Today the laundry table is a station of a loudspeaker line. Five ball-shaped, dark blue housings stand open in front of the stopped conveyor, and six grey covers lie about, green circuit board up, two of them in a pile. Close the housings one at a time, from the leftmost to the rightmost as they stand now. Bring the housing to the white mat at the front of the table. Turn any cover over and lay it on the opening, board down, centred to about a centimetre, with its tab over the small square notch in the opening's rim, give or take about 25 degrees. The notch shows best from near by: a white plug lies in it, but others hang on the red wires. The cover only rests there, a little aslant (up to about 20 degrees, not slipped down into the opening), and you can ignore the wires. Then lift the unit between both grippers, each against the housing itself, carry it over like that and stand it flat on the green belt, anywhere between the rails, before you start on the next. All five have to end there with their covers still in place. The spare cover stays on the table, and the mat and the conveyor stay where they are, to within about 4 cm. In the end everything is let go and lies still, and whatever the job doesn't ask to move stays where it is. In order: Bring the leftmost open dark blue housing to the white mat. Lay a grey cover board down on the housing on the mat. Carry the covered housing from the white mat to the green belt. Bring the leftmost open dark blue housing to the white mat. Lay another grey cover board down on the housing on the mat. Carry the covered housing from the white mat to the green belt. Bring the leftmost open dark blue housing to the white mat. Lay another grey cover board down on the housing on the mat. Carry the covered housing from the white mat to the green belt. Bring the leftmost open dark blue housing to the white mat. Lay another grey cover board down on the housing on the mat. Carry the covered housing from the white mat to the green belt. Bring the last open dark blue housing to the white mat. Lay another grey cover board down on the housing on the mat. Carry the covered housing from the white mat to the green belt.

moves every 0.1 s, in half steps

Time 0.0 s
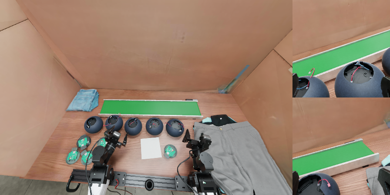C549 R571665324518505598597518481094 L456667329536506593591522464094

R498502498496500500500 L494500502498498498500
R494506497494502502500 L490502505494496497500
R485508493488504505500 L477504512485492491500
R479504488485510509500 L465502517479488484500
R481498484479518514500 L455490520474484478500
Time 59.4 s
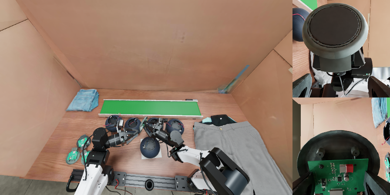C549 R492652329414488549487599502056 L485650315593508535512401489065

L514512519490492499500
L512512519490492499500
L514510519490494499500
L514508519492494499500
L509510515492494501500
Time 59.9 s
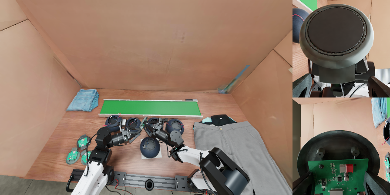C549 R492652329414488549487599502056 L488651317593508536512401490065

L505508514492494501500
L503506512492496501500
L503504512494496499460
L503502510494496499460
L501502508494496499479
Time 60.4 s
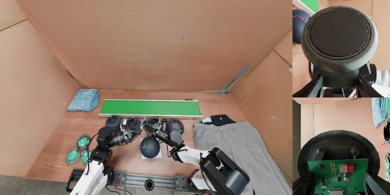C549 R492652329414488549487599502056 L489651318593509537513401491038

L500502506494498499486
L500502506494498499486
L500502506494498499486
L500502506494498499490
L500502504
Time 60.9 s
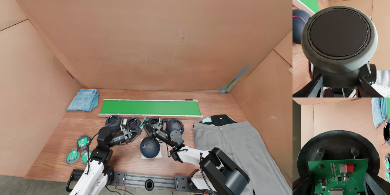C549 R493652329414488549487599502056 L489651318593509537513401491038

L500502504
hold
hold
hold
hold
hold
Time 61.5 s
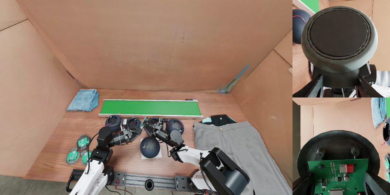C549 R493652330414488549487599502056 L489652318593509537513401492038

R500498498502500500517
R500498498502500500517
R500498498502500500512
L500494494508502501490
L500494494510504503490
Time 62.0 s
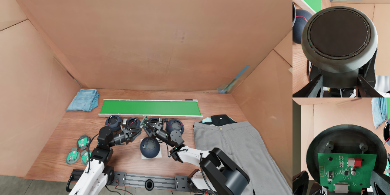C549 R493652330414488549487599503072 L489653319592510539511401499038

L501494494510504503490
R502502498 L501494494510504503490
R506502496 L501494494508504501490
R521506488 L501496494506504501490
R538510479 L501498494506504501490
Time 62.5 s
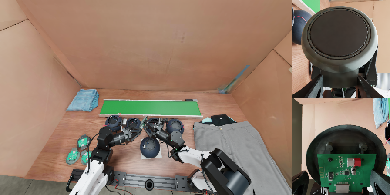C549 R494651328414487549487599504072 L489652319592510538513401494038

R554520471501502494522 L500506496511506509490
R564526471503502488522 L500512496515508515490
R560538475508504475510 L501514492528514522490
R554546477513502467500 L503510492538518525490
R549546480523502460500 L503508494546520528490
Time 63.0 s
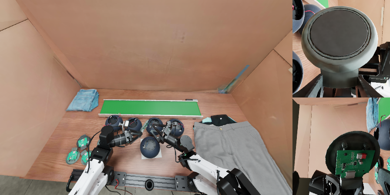C549 R506654324415493552498600510093 L490658316593519531524404486038

R545548482526500456500 L503508494551522530490
R543550482528498454500 L501508494553522532490
R541548481530496451500 L503510494555522532490
R539550481532494451500 L504510496557524529490
R537546481534492451500 L504512498555524532490
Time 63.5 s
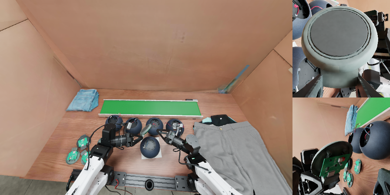C549 R515661321416510554527593524093 L490664313592531524539417460038

R535546483534490451500 L502514498553522532490
R533540483534486453500 L502514500553522534490
R531532485536484453500 L502516502553520534490
R529524488538480455500 L502518502551520534490
R527516490543478456500 L502520502549520534490
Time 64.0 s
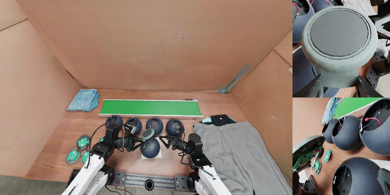C549 R522672318419528551550579536093 L490669310588543520545438436038

R525516492543476456500 L500520504549520534490
R521518490541472457500 L500520506549518534490
R521518492541472457500 L498522504547518534490
R519518492541468458500 L498522504545516534490
R519526492537468461500 L496522504545516534490
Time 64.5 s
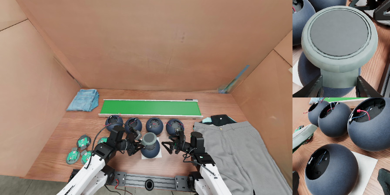C549 R527678315422541547562554557093 L491675307580556520544467416038

R515528493537466463500 L496526504543514533490
R513526493535464463500 L494530504539514531490
R511528493533462465500 L492534505530508526490
R512528495533462467500 L492542505522504520490
R510532495534462469500 L493538507513500513490
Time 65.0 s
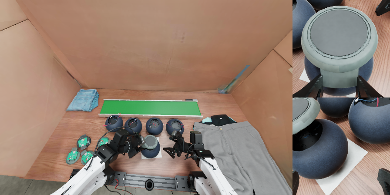C549 R529686312423553537555524580093 L491681306572564525537495407038

R507534493532460469500 L493530507507498509490
R505538494530460471500 L494520504504498506490
R503538494530458473500 L498514502
R499538492526460478500 L498512502
R496532494525462482500 L498510502
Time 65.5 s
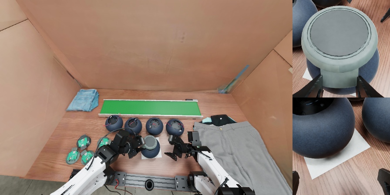C549 R530694309425560528538504593093 L490683307571566527536499407038

R494526495519468484500 L498510502
R494520497517474489500 L498510502
R494516500513478493500 L498508502
R494518499509480493500 L500504500
R492518497508482495500
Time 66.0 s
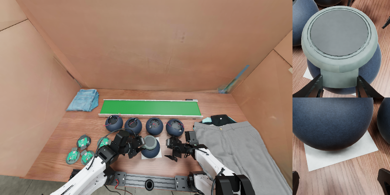C549 R529699308426563521520491598093 L490684307570566527537500407038

R492514499506484496500
R494514497504486498500
R496510498500492498500
R498504500
hold
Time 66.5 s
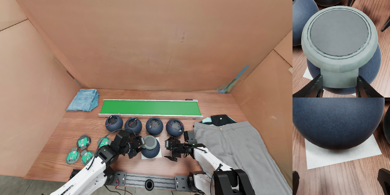C549 R528701308426564519511485598093 L490684307570566528537499407038

hold
hold
hold
hold
hold
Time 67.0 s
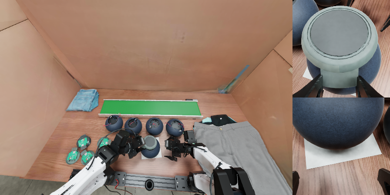C549 R528701308426565518511485598093 L490684307570566528537499407038

hold
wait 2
L500504498
L500508498
L501516494502500502490
L503520492502500504490
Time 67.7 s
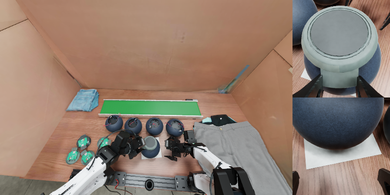C549 R528701308426565518511485598093 L491685306570566527536500407038

L501518494
L498514498502498504490
L498506502
hold
hold
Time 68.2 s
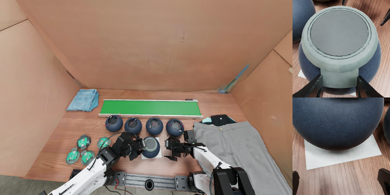C549 R528701308426564518511485598093 L491688305569567528536501407038

hold
hold
hold
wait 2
L500502500
L500506500
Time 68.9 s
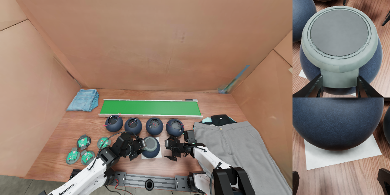C549 R528701308425564518511486598093 L491688306569567528537502407038

L500510500500500500528
L498512498498500502528
L494508497498500502518
L492502495
L477490490
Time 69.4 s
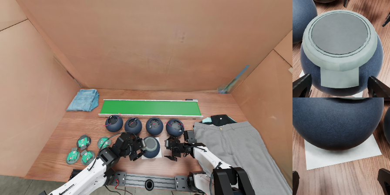C549 R528701308425564518511486598093 L490688305569567529537502407064

L463482485
L453486494506512500529
L452488504514526495529
L461514513518542497514
L477530514524558494500
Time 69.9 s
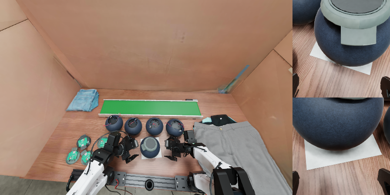C549 R528701308425564518511486598093 L479690306567568529537502407093

L492528505520554494500
R496502500 L504526504521552492500
R494504500 L509524507521544492500
R494506499 L507528511517536493500
R496506500 L506518503511526493500
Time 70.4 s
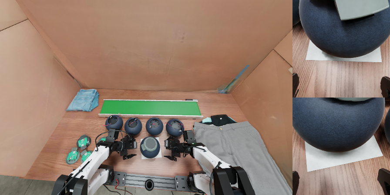C549 R527701308425564517511487598093 L478699309573567513510509401093

R490510499 L512512499509518493500
R486514499 L516506501507512493500
R486520495 L518512495501508494500
R491524491494502499500 L517514491496508494500
R495528486492504497500 L515514489494504497500
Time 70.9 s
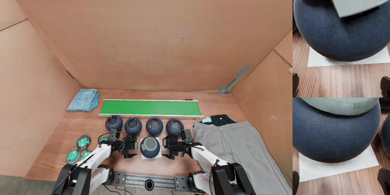C549 R523700310424562518510484598093 L480701311574565514504516401093

R495530484492504495500 L515512489492502497500
R493530485492504495500 L515512489492502497500
R497530484492504495500 L511514489492500497500
R503528484494504495500 L507512489492500499500
R505524484494504495500 L503510490490500499500
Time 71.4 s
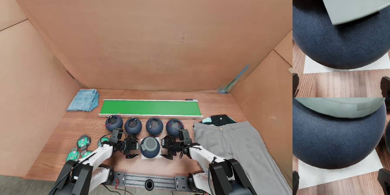C549 R521702310424562517511486598093 L483703311575564513503516401093

R507522485496502494500 L501506492492500499500
R507522485496502494500 L500504494
R507520487498502494500 L501502494
R507518487498502494500 L501502494
R505516490 L501502494
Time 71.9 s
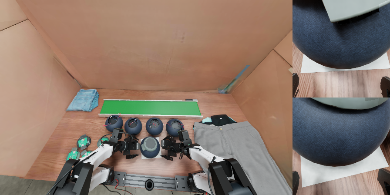C549 R522704309425564517511487599093 L483703311575565512503514401093

R503508494 L502502496
R502504498 L502500496
hold
hold
hold
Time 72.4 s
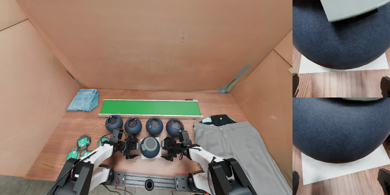C549 R522705308426565517512488599093 L483703310576564511503513401093

hold
hold
R496498500 L502502500
R492498501 L506502500
R482498501 L516502501
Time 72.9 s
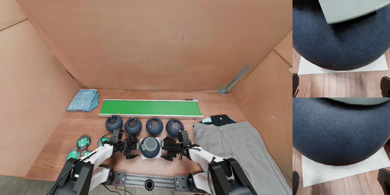C549 R521705308425564517511487599093 L484703310576564510503513401093

R476496504 L524504502
R470494502498502502500 L528504500
R470492500496502504500 L528504498496498500500
R472488496495498508500 L526498496496500496500
R473486490495494510500 L525490492495504492500
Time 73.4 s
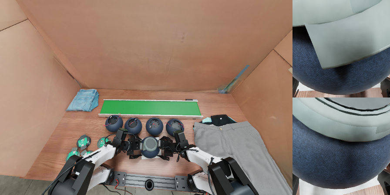C549 R516703309424563518511485598093 L489703310577563510502513401093

R467470491499488516500 L527476492499510486500
R461456495504484522500 L534460493504514482500
R456432502508484523500 L540436499508516477500
R451408508512482527500 L545412504514518473500
R451378510514482529500 L545382506516518473500
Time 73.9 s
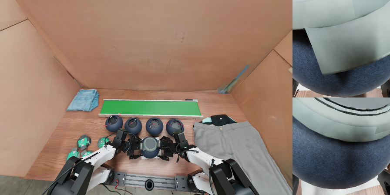C549 R516703309425563518511486598093 L489703310577563510503513401094

R451350512517480531500 L547356510518518470500
R451362516519480531500 L547368512520518470500
R453352510519480533500 L545358506520518470500
R454340498513480533500 L544346494514520471500
R454354498515480533500 L544358494513520469500
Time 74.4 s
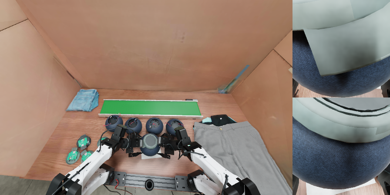C549 R515689310425563520512483598093 L489689311576564512503515401094

R455348496515480533500 L544354494515520469500
R457340488509478531500 L541346487509520469500
R457354490511478531500 L541360489511520469500
R457362492513478533500 L541368489513520469500
R459370485509478531500 L539374483510520471500
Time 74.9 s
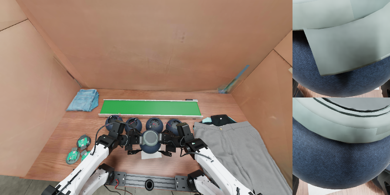C549 R516678310426564521512482598093 L489678311576563513503516401094

R456376484509478533500 L539382483509520469500
R459388485511478533500 L539394485511520469500
R458404483509478533500 L539410483509520469500
R458410483507478532500 L539416483507520469500
R458412483507478532500 L539418483508520471500
